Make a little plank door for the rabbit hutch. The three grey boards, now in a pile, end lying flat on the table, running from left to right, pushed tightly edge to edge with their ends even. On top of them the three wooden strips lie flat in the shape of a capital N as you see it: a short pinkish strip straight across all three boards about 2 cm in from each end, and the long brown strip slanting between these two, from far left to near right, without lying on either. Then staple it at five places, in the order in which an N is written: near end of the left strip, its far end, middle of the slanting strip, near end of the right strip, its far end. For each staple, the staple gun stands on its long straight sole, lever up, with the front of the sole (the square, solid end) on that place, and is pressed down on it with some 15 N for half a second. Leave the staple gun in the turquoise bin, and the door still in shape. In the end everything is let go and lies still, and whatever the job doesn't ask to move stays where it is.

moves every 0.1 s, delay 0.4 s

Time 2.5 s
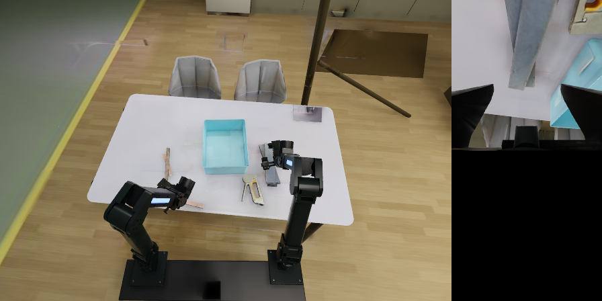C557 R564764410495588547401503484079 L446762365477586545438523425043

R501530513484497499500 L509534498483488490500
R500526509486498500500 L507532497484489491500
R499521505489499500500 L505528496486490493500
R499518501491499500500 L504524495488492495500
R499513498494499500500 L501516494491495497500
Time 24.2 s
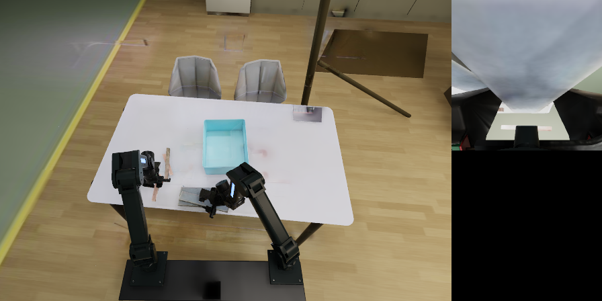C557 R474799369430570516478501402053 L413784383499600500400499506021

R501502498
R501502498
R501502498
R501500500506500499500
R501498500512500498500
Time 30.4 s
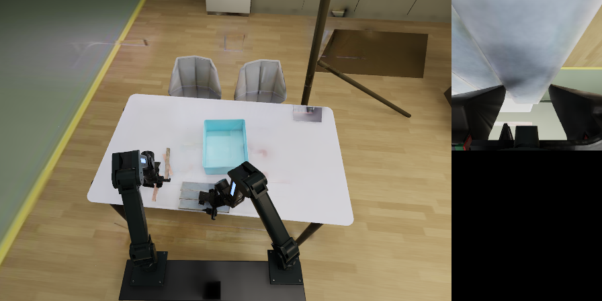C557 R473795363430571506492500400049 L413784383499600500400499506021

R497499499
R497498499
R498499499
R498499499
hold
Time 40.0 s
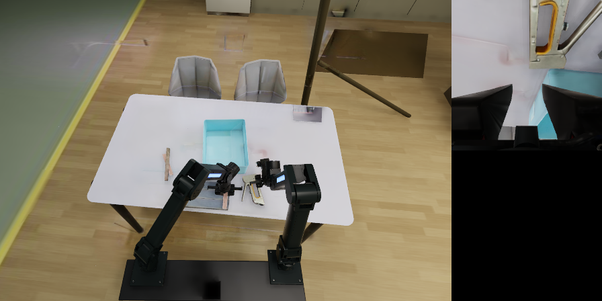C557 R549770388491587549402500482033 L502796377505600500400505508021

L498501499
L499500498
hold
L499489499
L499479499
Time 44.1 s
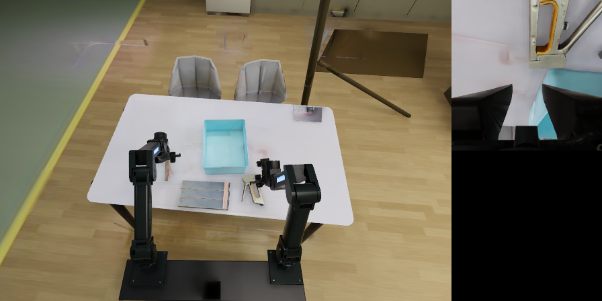C557 R549770388491587549402500482033 L419788425497597524400498493042

L500499503
L500499503
L500499503
L500499503
L500499502
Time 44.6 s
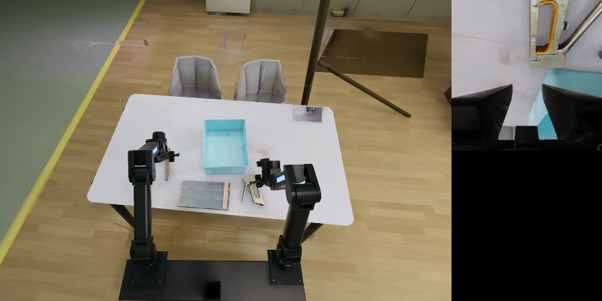C557 R549770388491587549402500482033 L418788426496597525400498492042

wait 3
L500509501
L500518501
L500522499
L500520499
L500510502
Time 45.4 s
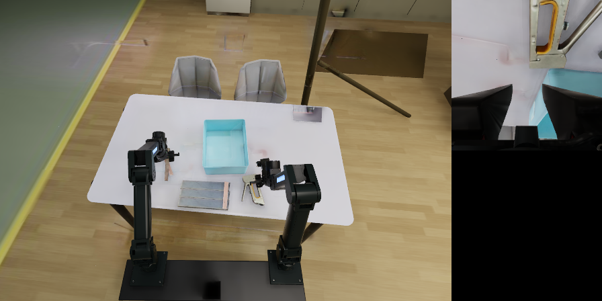C557 R549770388491587549402500482033 L418789426497597526400499493042

L500503502
hold
hold
L500499500500500499460
L501499500500500499460
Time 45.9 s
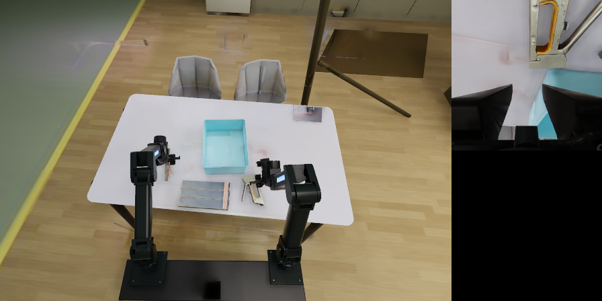C557 R549770388491587549402500482033 L418797426497597525400499493042

L500499500500500500473
L500500500500500500483
L500500500500500500483
L500499500500500500483
L503490498500499500490
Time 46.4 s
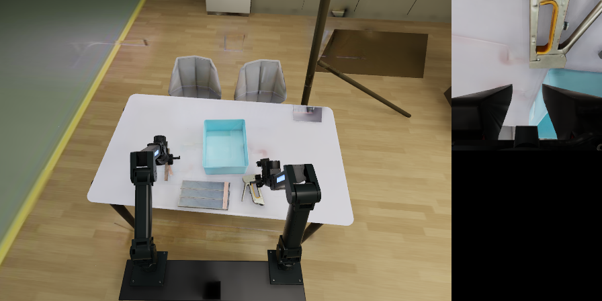C557 R549770388491587549402500482033 L418797426498597526400499493018

L505481495500498500490
L516483487500494500490
L525492479501490500490
L530500475500488500490
L529500477501487500490
L527498479502486500490
L527498478502486500490
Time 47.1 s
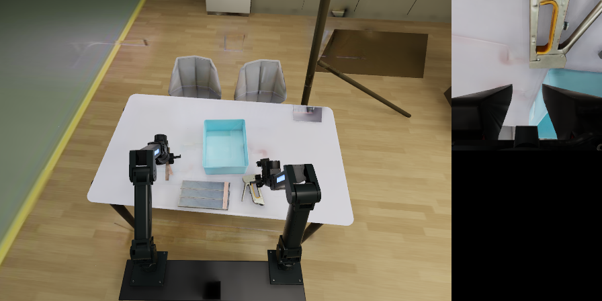C557 R549770388491587549402500482033 L423791421497597525401500488018

L517498486501490500490
L516498486501490501490
L519498481501488501490
L527499475501486501490
L520499484501490500490
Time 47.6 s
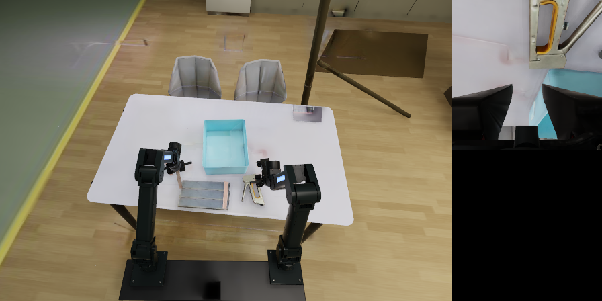C557 R549770388491587549402500482033 L437792411493597524404500473018

L517498485501489501490
L517498480501487501490
L525499474501487501490
L519499483501491501490
L515498484501490501490
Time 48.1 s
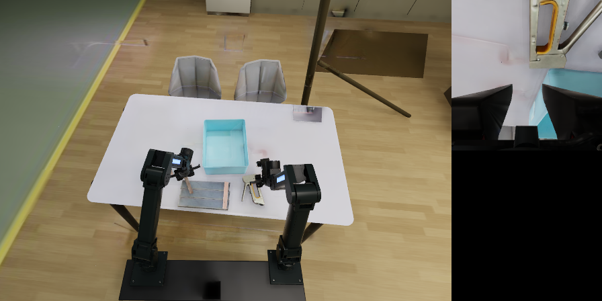C557 R549770388491587549402500482033 L447792403490597523409500459018

L517498480501487502490
L525499473500486501490
L517499481500490501490
L512499483500490502490
L510499483501490502490
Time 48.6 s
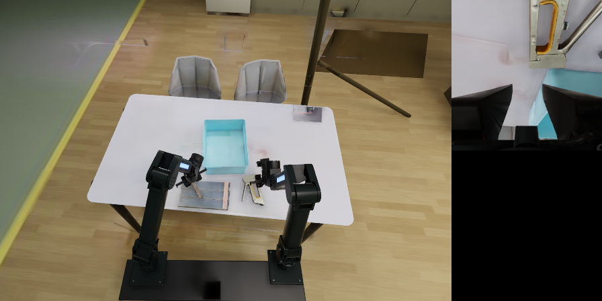C557 R549770388491587549402500482033 L457791394486597522416501445018

L513499481500491502490
L512499484500492502490
L506498488500493502490
L503498491500494502490
L501502494500496502490
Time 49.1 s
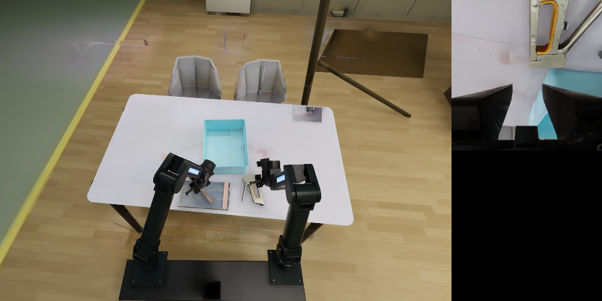C557 R549770388491587549402500482033 L470791385484597520425502434019

L500504495501497502490
L500506496501498503490
L499506496500498503490
L498507496500498503490
L498505496500498502490
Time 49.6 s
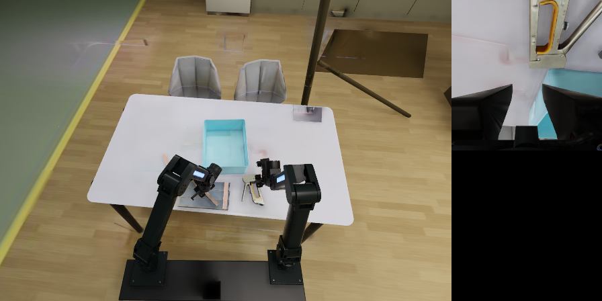C557 R549770388491587549402500482033 L473792382483597519430502429019

L498503497
L497501498
L496501499
L497501499
L497500498
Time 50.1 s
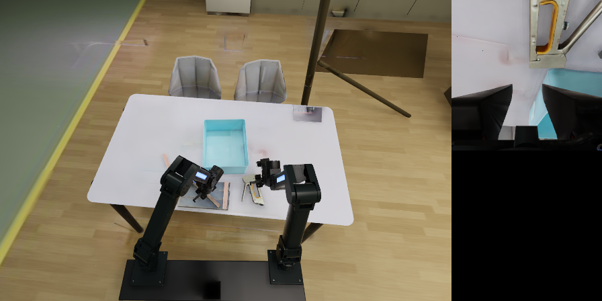C557 R549770388491587549402500482033 L474794380482597518431501428018

L496500498
L496500498
L497500498
L498500499
hold
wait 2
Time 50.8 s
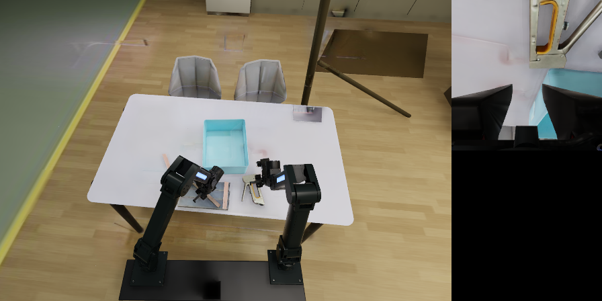C557 R549770388491587549402500482033 L474795380481596519431501427018

L500502500
L500503499
L499503499
hold
L500501501501500500514
L501501501500500500513
L501501501500500500510
hold
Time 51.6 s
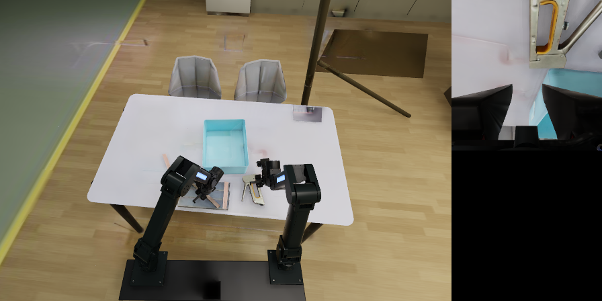C557 R549770388491587549402500482033 L473795380481596518431500427018

hold
hold
L498490502500500500513
L496481503500501500513
L485484513500503500507
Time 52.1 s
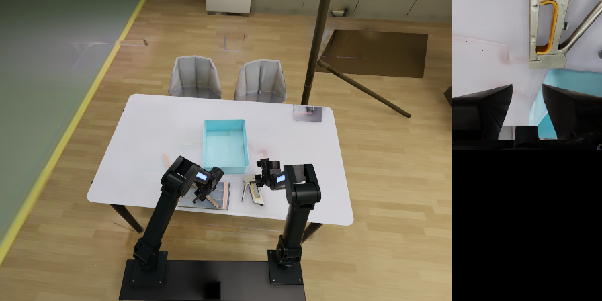C557 R549770388491587549402500482033 L473795380480596518431500427030

L475493521500505500500
L471499522499506500500
L475499524500507499500
L477499526500508499500
L476500526500508499500
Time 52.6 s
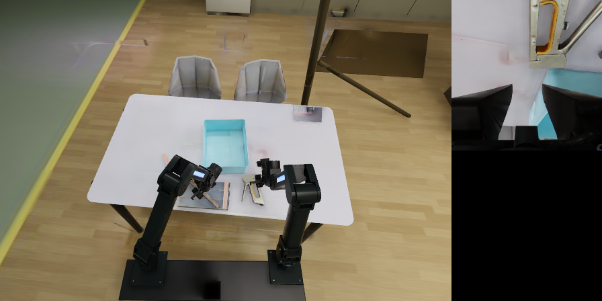C557 R549770388491587549402500482033 L468791384480596519430500428042

L474500525500508500500
L474500525500508499500
L475500526500508499500
L474500526500508499500
L474501525499509499500
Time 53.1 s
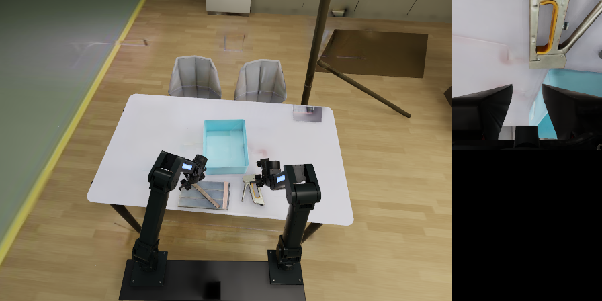C557 R549770388491587549402500482033 L455791395481596520424499435042

L475501524499508499500
L474501524499508500500
L474500525499508500500
L475500524499508499500
L475500523500508499500
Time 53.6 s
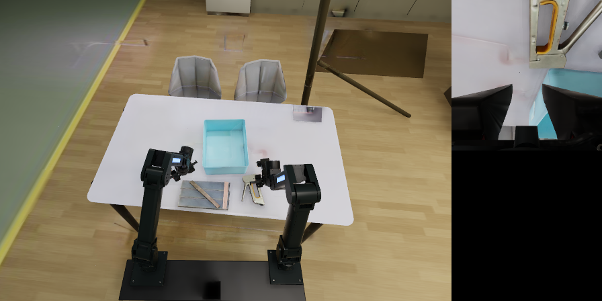C557 R549770388491587549402500482033 L441791407484596522418499442042

L477501521500508499500
L480501519500507499500
L485501515499506499500
L493501509499504499500
L495501507500504498500
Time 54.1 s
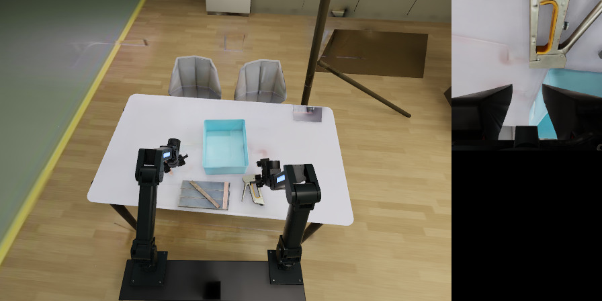C557 R549770388491587549402500482033 L428791418485596523413499450042

L495501508500503498500
L492500509500503498500
L493500508
L496501506
L497501506501503499500
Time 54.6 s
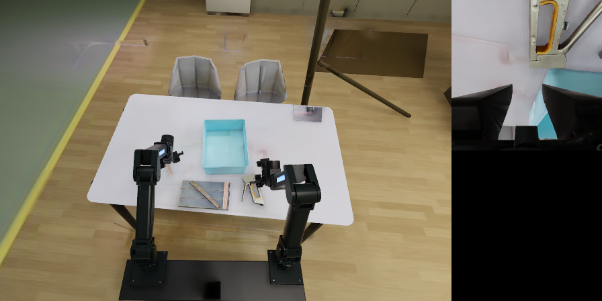C557 R549770388491587549402500482033 L422791423487596523411499455042

L496501506501503499500
L495500508
L497500506
L500500503
L502501501
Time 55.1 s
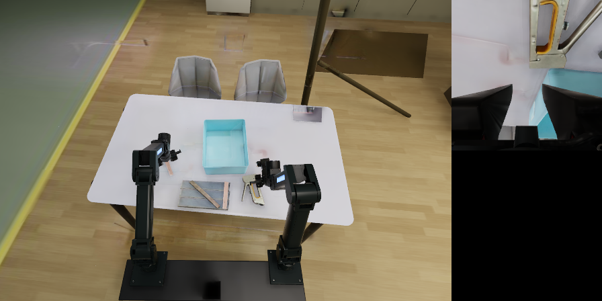C557 R549770388491587549402500482033 L419791425487596523410498457042

L502501502
L502500502
L502500502
L501500502
hold
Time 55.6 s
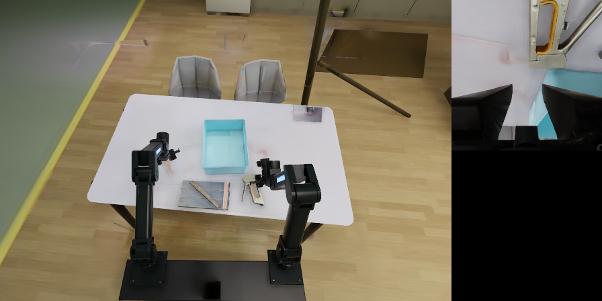C557 R549770388491587549402500482033 L418791426487596523410498457042

hold
hold
hold
L500510501
L500520501
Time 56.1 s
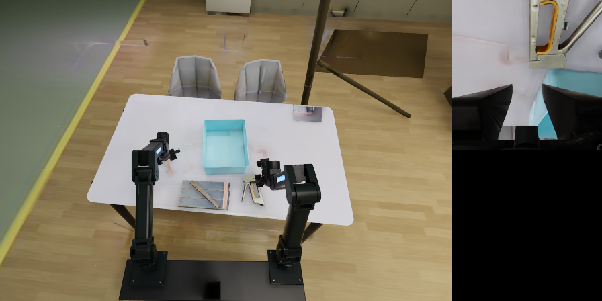C557 R549770388491587549402500482033 L418791426488596524409499458042

L500523499
L500520499
L500510502
L500503502
hold
hold
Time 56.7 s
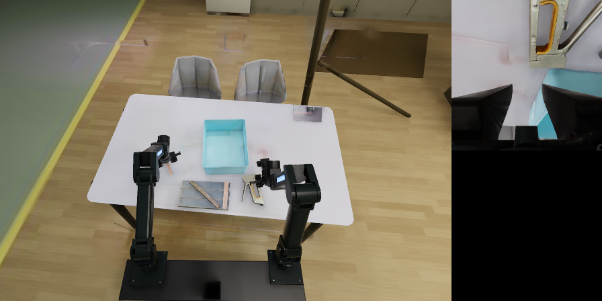C557 R549770388491587549402500482033 L418799426489597523409499458042

L500499501500500500460
L501499501500500500460
L500500499500500500473
L500501498499500500481
L500500499499500500481
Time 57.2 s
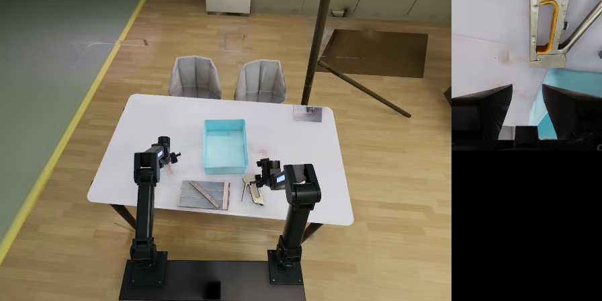C557 R549770388491587549402500482033 L418800427489596524409500458035

L500500499499500500481
L502491497
L503482495500501500490
L510483485500505500490
L517487477501509500490
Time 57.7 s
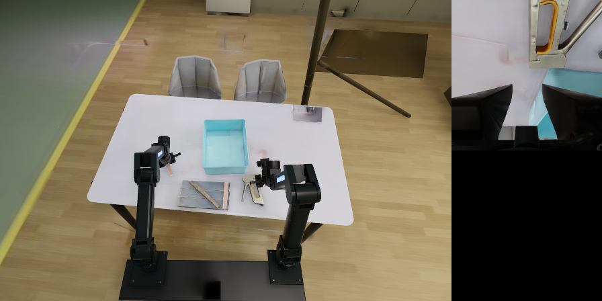C557 R549770388491587549402500482033 L418799427489596524409500458021

L515494484502508500490
L515496484502508500490
L516494480503509500490
L518494478502509500490
L521494478502510500490
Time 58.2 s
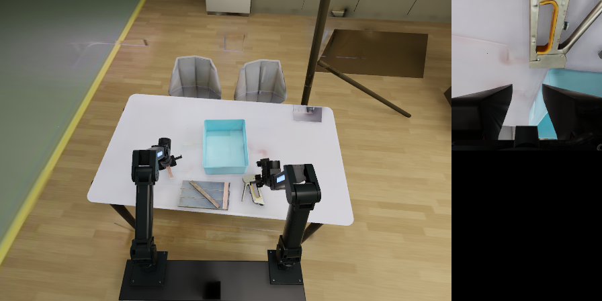C557 R549770388491587549402500482033 L423795418491597522406499465021

L521494476502511500490
L521494474502511500490
L521494474502511499490
L521494474502511499490
L521495474502511500490
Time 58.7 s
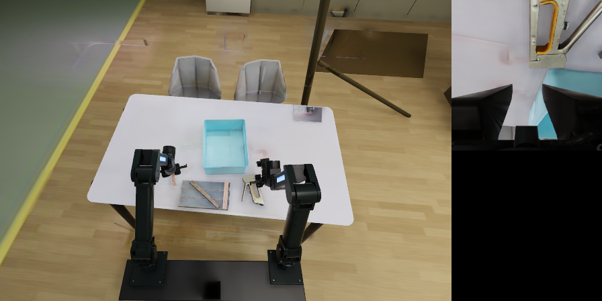C557 R549770388491587549402500482033 L431794405494597524402499479021

L520495476502510500490
L517495480503508499490
L514495485503507499490
L512495489502506499490
L510495491502505500490
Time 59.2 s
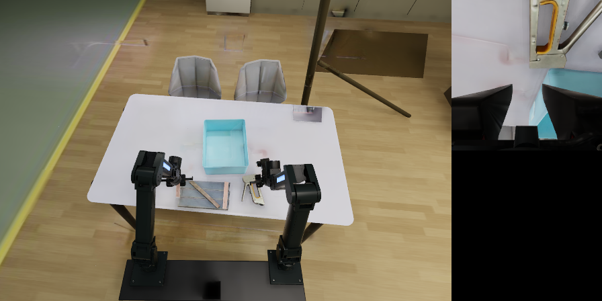C557 R549770388491587549402500482033 L439793392497597524400499494021

L507496494501503500490
L505500497
L504503499501502499490
L504505498
L503506497
